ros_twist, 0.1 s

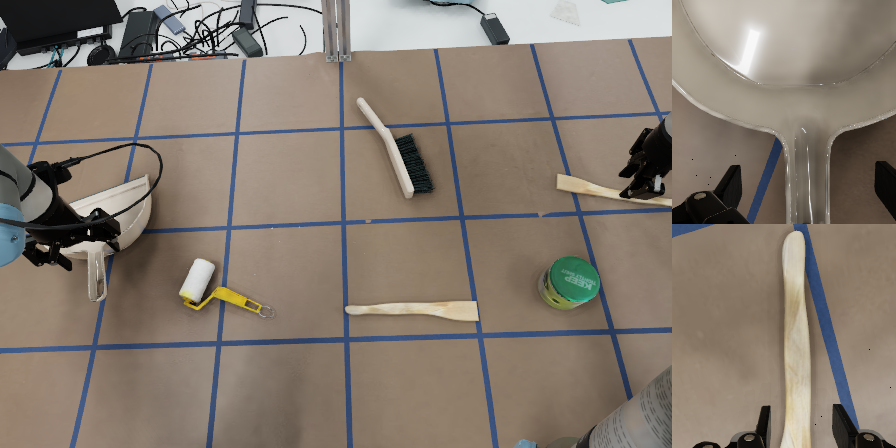R 592 -564 47, 0 0 -100, -96 27 0, 45. L 464 466 78, -16 -6 -99, 37 -93 0, 88. Camera 178 -17 824, 41 4 -91, -2 -100 -5

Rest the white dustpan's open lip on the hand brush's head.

right_twist: {linear: {x: 0.000, y: 0.000, z: 0.000}, angular: {x: 0.00, y: 0.00, z: 0.00}}
right_gripper: {position: 0.045}
left_twist: {linear: {x: 0.000, y: 0.000, z: 0.000}, angular: {x: 0.00, y: 0.00, z: 0.00}}
left_gripper: {position: 0.088}
